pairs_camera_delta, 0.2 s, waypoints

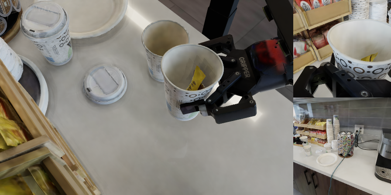R 52 -14 468, -94 25 22, -8 -82 57, 76. Camera 553, 0 -45 -89

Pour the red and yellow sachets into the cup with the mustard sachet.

position x=-8 y=+0 z=-24 rotation rx=-22.9 ry=+1.0 rz=-2.3 grip=+1
